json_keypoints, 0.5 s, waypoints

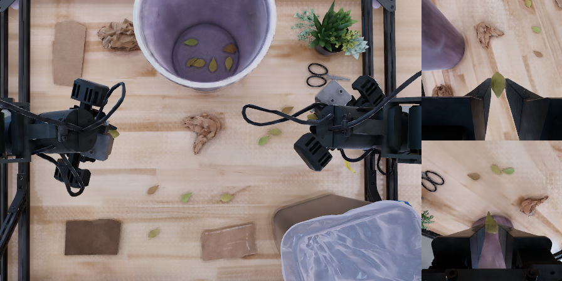R 38 -229 220, 17 30 -94, -70 71 10, 17. L 15 162 218, 4 -41 -91, -95 27 -16, 17. Camera -12 -25 856, 2 -1 -100, -1 -100 1
{"right": {"points": [17.1, -265.5, 332.6, 50.7, -242.0, 218.3, 25.1, -215.8, 222.1]}, "left": {"points": [9.8, 210.4, 327.4, -2.6, 166.7, 214.8, 32.3, 156.7, 220.8]}}

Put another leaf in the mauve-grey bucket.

{"right": {"points": [118.0, -190.3, 417.3, 156.4, -136.8, 316.5, 142.9, -122.7, 320.8]}, "left": {"points": [120.0, 134.4, 405.9, 136.1, 59.7, 312.8, 155.5, 60.4, 317.8]}}
